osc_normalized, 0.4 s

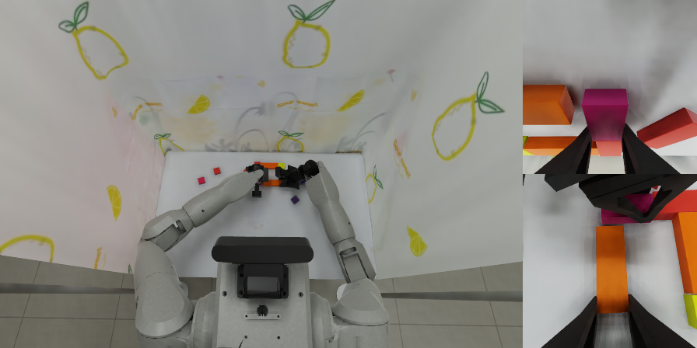R 567 -79 17, 1 62 -78, 100 -2 -1, 29. L 604 31 16, 35 -1 -94, 1 100 0, 29. Camera 72 -6 1290, 39 2 -92, 1 -100 -1

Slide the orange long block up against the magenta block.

[-0.001, 0.036, -0.013, -0.007, 0.015, -0.007, 1.00, 0.000, 0.000, 0.000, -0.002, -0.001, 0.004, 1.00]
